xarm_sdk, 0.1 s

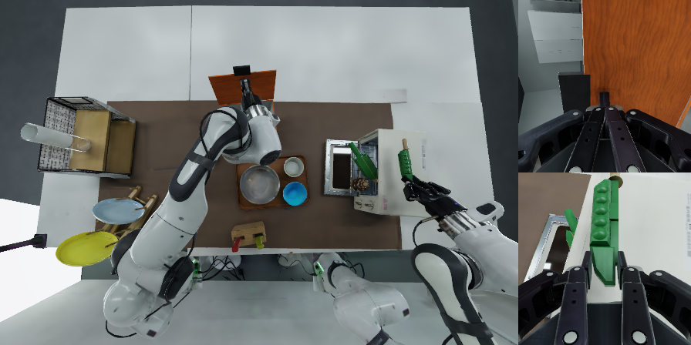R 467 -570 275, 71 8 -70, 11 -99 0, 28. L 827 42 302, 90 27 -34, -33 -9 -94, 0. Camera 435 -17 874, 9 0 -100, 0 -100 0
right.set_servo_cartesian([466.9, -570.5, 275.0, 179.9, -45.3, 6.3])
right.set_gripper_position(268)
left.set_servo_cartesian([827.3, 42.2, 301.5, -110.0, 0.3, -73.7])
left.set_gripper_position(0)

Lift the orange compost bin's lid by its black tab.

right.set_servo_cartesian([468.7, -555.2, 282.7, 179.9, -45.4, 9.9])
right.set_gripper_position(0)
left.set_servo_cartesian([810.9, 37.8, 305.9, -110.1, -0.1, -74.0])
left.set_gripper_position(4)
